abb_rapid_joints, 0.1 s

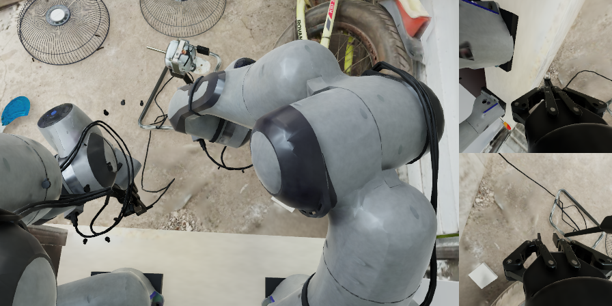R joints 5 34 21 -133 33 172 59, 466 43 149, 1 31 -95, 94 33 12, 35. L joints 18 -5 -14 -169 -24 139 92, 212 187 223, -37 -28 -89, 84 32 -44, 4. Camera 101 -35 1141, 27 1 -96, 4 -100 0
T_ROB_R: MoveAbsJ [4.7,33.9,21.0,-133.1,32.8,171.6,58.5], vmax, fine, tool0;
T_ROB_R: g_MoveTo 35.3;
T_ROB_L: MoveAbsJ [18.1,-4.8,-14.1,-169.4,-24.3,139.0,92.4], vmax, fine, tool0;
T_ROB_L: g_MoveTo 4.1;

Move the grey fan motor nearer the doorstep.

T_ROB_R: MoveAbsJ [21.3,46.1,11.0,-119.2,32.9,172.1,76.1], vmax, fine, tool0;
T_ROB_R: g_MoveTo 35.5;
T_ROB_L: MoveAbsJ [17.8,-9.3,-13.4,-171.1,-27.3,136.0,95.8], vmax, fine, tool0;
T_ROB_L: g_MoveTo 0.5;
